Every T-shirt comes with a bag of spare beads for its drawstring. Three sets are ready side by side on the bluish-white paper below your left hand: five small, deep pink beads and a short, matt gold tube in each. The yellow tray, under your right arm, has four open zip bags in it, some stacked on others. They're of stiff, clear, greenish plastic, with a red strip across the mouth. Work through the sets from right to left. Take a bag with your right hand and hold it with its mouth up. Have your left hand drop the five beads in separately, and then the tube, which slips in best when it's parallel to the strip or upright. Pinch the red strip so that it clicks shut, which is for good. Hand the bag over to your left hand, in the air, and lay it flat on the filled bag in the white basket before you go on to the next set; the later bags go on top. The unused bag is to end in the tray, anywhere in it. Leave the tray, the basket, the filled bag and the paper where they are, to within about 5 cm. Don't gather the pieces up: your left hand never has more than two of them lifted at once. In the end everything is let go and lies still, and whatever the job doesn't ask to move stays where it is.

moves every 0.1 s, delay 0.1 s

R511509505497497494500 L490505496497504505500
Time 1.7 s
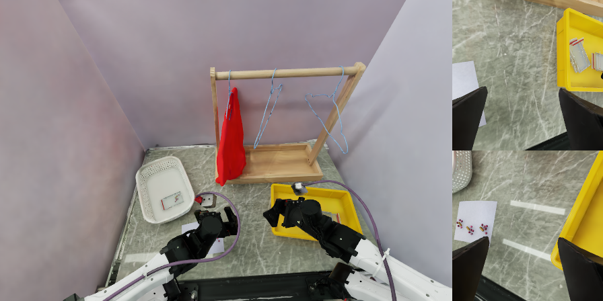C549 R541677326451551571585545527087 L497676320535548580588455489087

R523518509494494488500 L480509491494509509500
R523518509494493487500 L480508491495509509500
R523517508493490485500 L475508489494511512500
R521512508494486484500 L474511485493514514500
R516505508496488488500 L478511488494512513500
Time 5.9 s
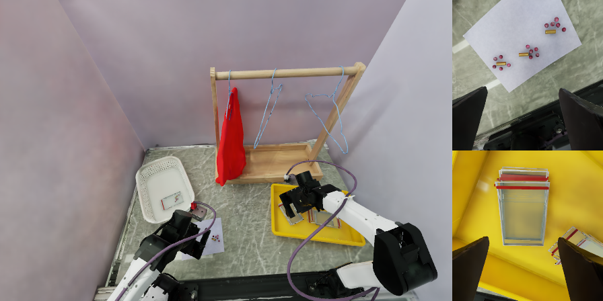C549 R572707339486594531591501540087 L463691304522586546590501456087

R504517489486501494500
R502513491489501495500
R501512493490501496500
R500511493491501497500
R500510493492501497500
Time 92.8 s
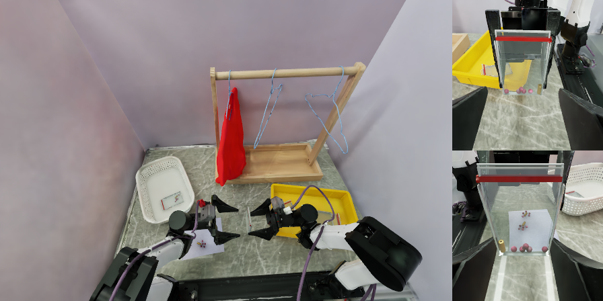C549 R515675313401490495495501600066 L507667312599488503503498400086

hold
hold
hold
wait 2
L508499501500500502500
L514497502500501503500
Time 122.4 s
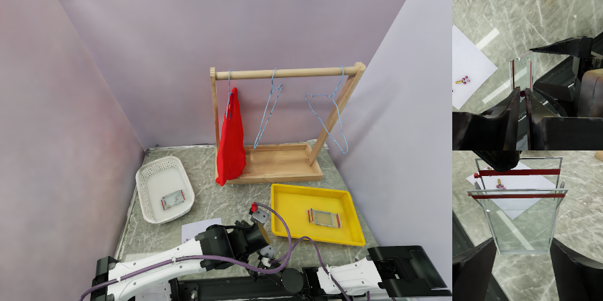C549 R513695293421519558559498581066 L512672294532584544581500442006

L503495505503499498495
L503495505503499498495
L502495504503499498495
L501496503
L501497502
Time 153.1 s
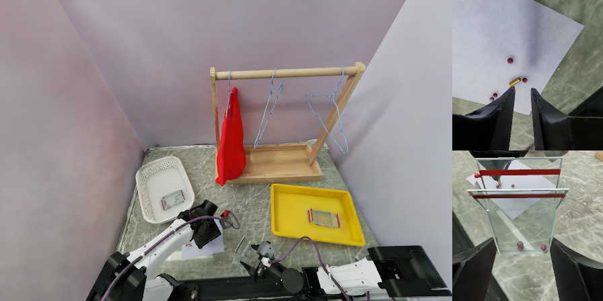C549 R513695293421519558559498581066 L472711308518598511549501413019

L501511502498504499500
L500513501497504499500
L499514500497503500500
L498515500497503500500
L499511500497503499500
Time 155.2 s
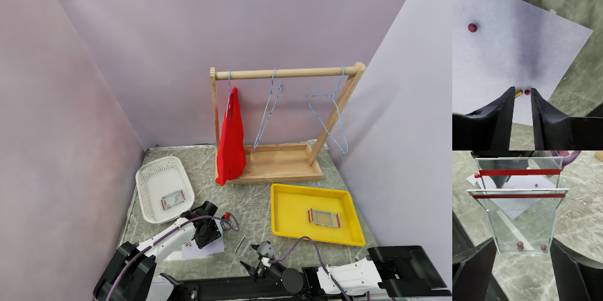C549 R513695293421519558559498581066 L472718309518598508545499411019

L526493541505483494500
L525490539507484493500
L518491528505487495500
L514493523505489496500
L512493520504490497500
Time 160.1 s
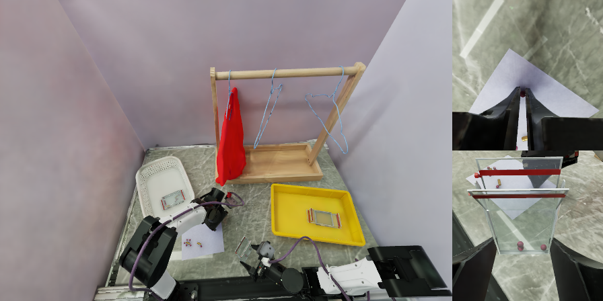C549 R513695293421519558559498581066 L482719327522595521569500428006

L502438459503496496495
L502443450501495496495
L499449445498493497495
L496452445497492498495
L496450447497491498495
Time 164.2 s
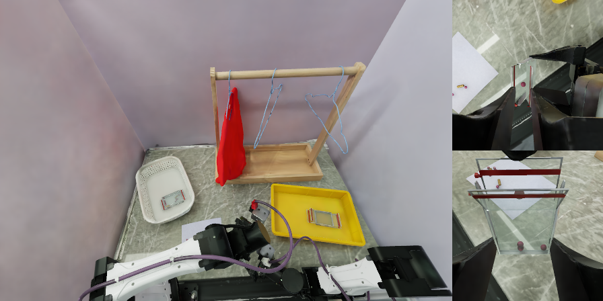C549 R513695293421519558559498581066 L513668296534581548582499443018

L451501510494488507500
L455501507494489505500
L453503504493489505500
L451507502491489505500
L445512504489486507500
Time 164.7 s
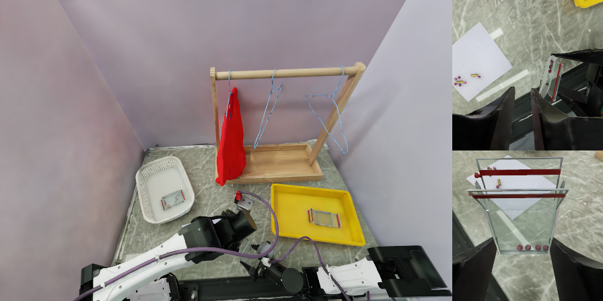C549 R513695293421519558559498581066 L502665301526583550589499454019

L455513499490490506500
L457519496489490506500
L458525496488489505500
L457527498488487505500
L459533497488485505500
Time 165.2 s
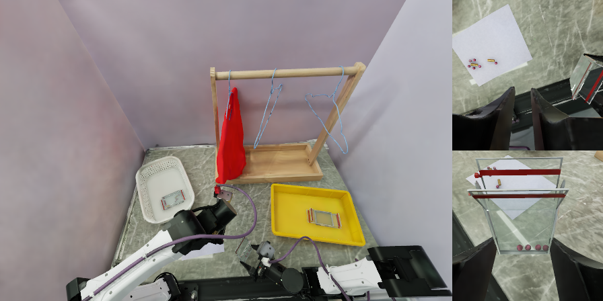C549 R513695293421519558559498581066 L486668305514587547596499472019

L465538495488486504500
L470541494488486503500
L477544496489486501500
L485544497491486498500
L488548497491485497500
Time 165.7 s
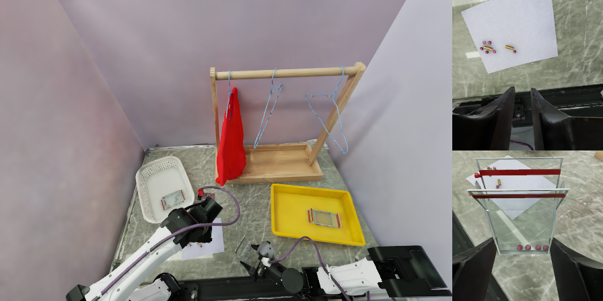C549 R513695293421519558559498581066 L474681306501592538600503491019

L493536497493489497500
L494537498493489497500
L495540499493488497500
L492550498491486498500
L493542496492488498500
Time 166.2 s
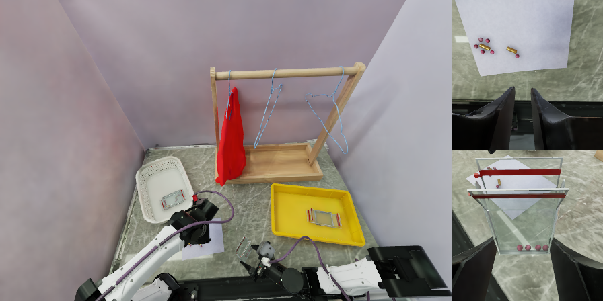C549 R513695293421519558559498581066 L470695306496595532600502506019

L495536497494489497500
L497530497495490496500
L495530496494491497500
L494529494494492498500
L495525494494493498500
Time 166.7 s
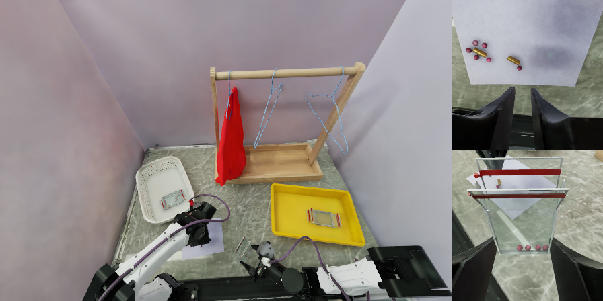C549 R513695293421519558559498581066 L468707307493596527598502519019

L496518493495495498500
L496516492495496498500
L495516491495496498500
L494517489494496499500
L493518489494496499500
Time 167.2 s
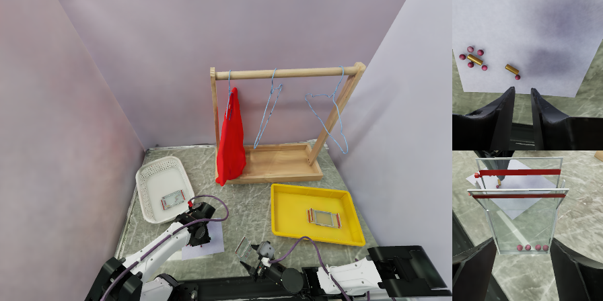C549 R513695293421519558559498581066 L468712309494596526597500524019

L494518489494496499500
L494516489494496499500
L495513489494497499500
L495510489494498499500
L495508488495499499500
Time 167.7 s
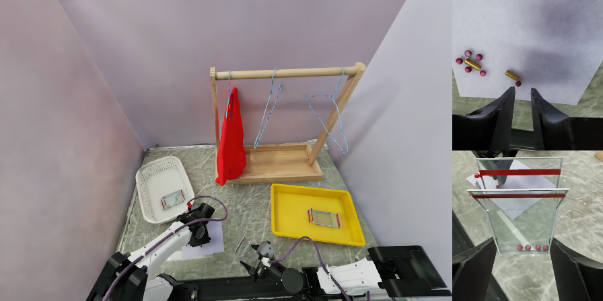C549 R513695293421519558559498581066 L468715309493597525596500527019

L494508487494499500500
L494508487494499500500
L495507488495499500500
L497504491496500500500
L498502494
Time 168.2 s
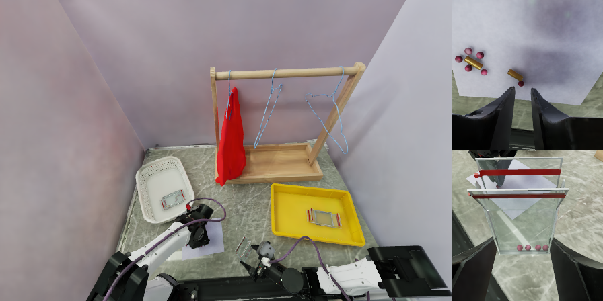C549 R513695293421519558559498581066 L467716307494597522596500528019

L499500497
L498500498
L498500498
L498500498
hold
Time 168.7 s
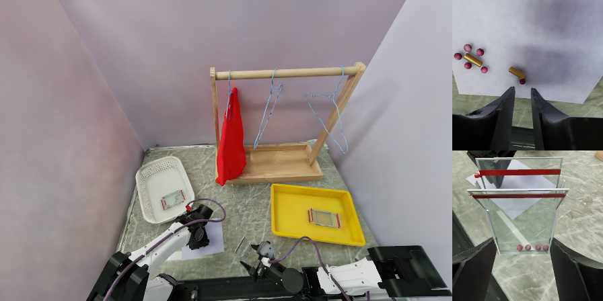C549 R513695293421519558559498581066 L467717306494598520596500528019

hold
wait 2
L500501503
L501503504
L501505504
L502507504
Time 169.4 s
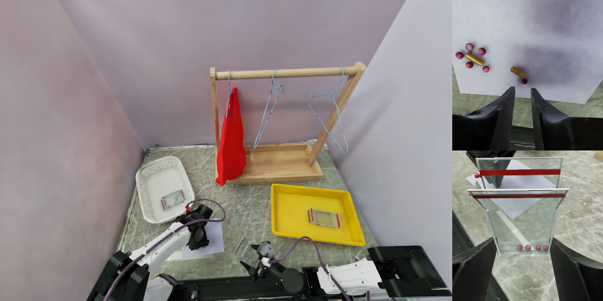C549 R513695293421519558559498581066 L466717305494598518596501529019

L502507505
L502508504
L502506505503500499500
L502503505503500499500
L503501506503501499500
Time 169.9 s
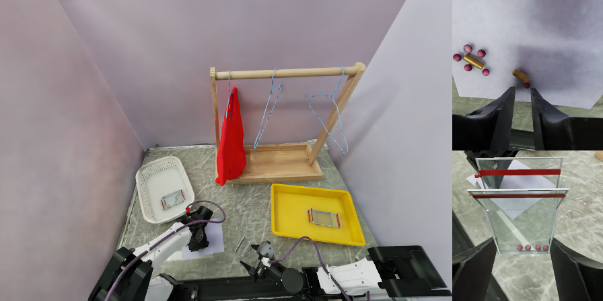C549 R513695293421519558559498581066 L466720305493598517596502529019

L503500507503501499500
L503500506503501499500
L503500506
L502500505
L501500503
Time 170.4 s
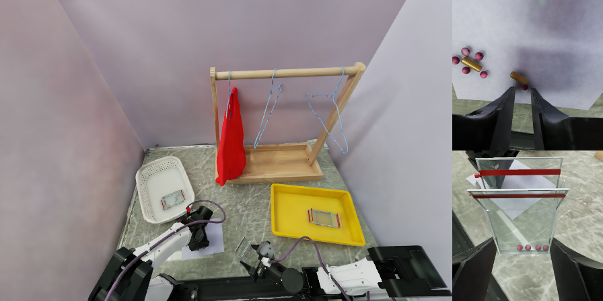C549 R513695293421519558559498581066 L466720306494598519596501528019

hold
hold
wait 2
L499500502
L498500503
L498500503
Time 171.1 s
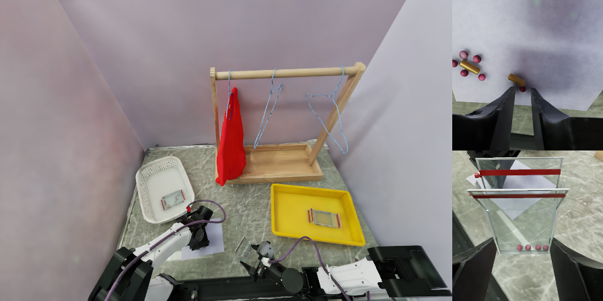C549 R513695293421519558559498581066 L466720306494598520596500528019

L498500503
L499500502
L499500502
L499500502
L499500502
hold
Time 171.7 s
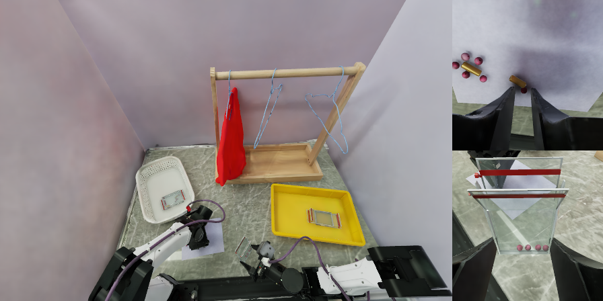C549 R513695293421519558559498581066 L466720307494598520596500527019

hold
L501499502
L501499502
L501499502
L501499502
L501499502
L501499502
L501499502
L501498502
L501499502
L501499502
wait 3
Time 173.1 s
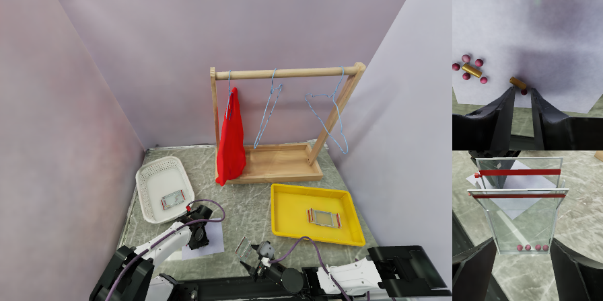C549 R513695293421519558559498581066 L466720307494598520596500528019

hold
L501499498
L501499496
L501499496
L501499496
L501499496
L501499496
L501500497
L500500497
L500500497
L499501497
L499501497
L498501497
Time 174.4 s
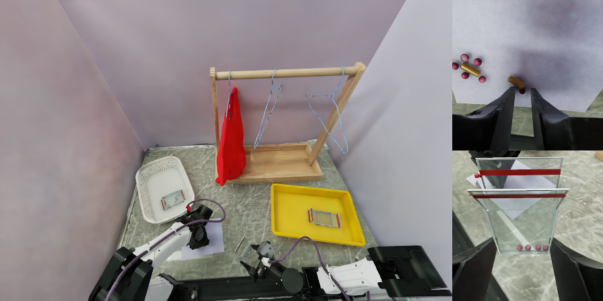C549 R513695293421519558559498581066 L466720307494598521596500528019

L498501497
L499501497
L499501498
L499501498
hold
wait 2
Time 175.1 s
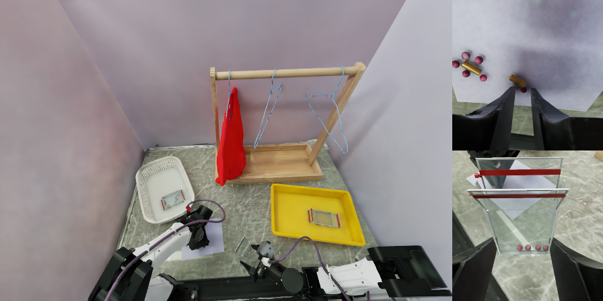C549 R513695293421519558559498581066 L466720306494598520596500528019

hold
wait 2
L500500500500500500481
L500500500500500500481
L500500500500500500489
L500500501500500500495
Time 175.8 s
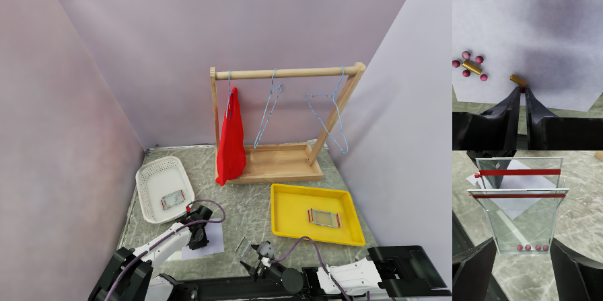C549 R513695293421519558559498581066 L466720306494598520596500528006

L500500500500500500495
L500500500500500500495
L502479500502504501495
L503457500504508501495
L508437500507514501495
L512427502509519501495
L511428497508521503495
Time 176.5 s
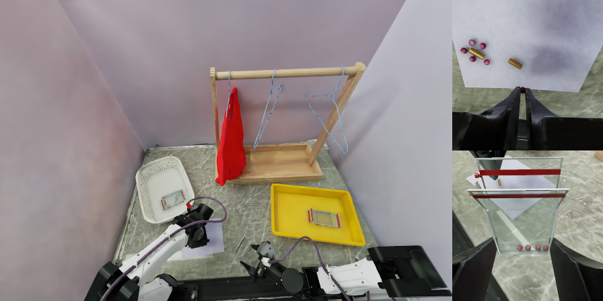C549 R513695293421519558559498581066 L468708307497596526598498521006

L508433492506522505495
L508435491506523505495
L510435491507523504495
L516441491508524503495
L522447490508524502495
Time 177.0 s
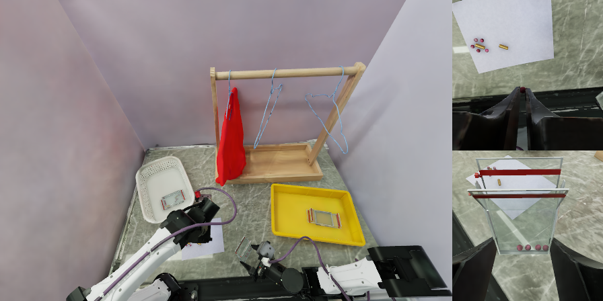C549 R513695293421519558559498581066 L476681305505592538600497493006

L529462489508522501495
L535473489508520501495
L532484493506516501495
L536491495506514500495
L541493496507512498495
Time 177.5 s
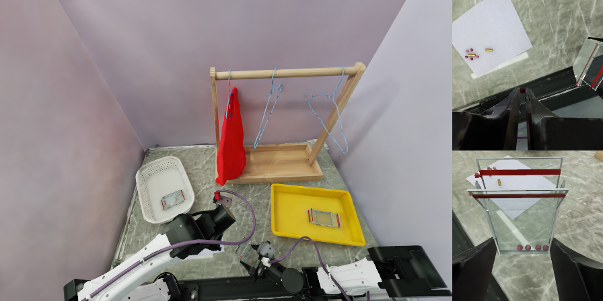C549 R513695293421519558559498581066 L487669299517589542593500465006

L545494497508512496495
L540492501507509495495
L537492504507506493495
L534492506507505492495
L535493503507506492495
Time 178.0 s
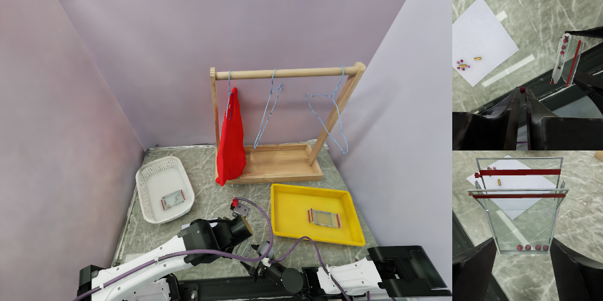C549 R513695293421519558559498581066 L497671296521588543587503452006

L534494502506506493495
L531495504505504494495
L525495506504503494495
L522495506504502494495
L521494506504502494495
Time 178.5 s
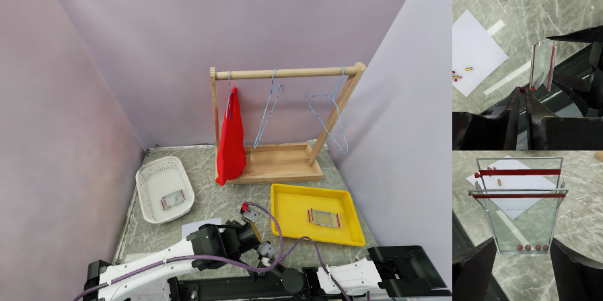C549 R513695293421519558559498581066 L504671294526586544584502446006

L522496504504503495495
L522498504504504495495
L522500503504504495495
L519499505503503496495
L515500505503502497495
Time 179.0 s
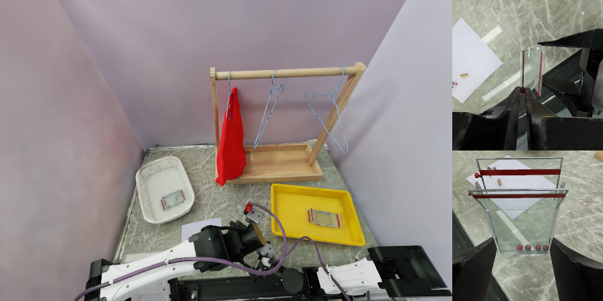C549 R513695293421519558559498581066 L508671294530584545583501444006

L512500505502501498495
L511499505502501498495
L511499505502501498495
L511499505502501498495
L510499505502501498495
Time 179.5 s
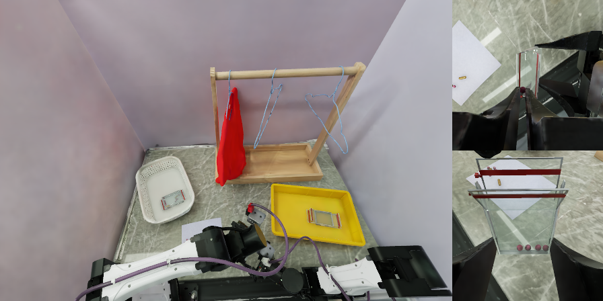C549 R513695293421519558559498581066 L509671294530584545582501443006

L507497504502501497495
L504496502
L502497501
L500498500
L499499500
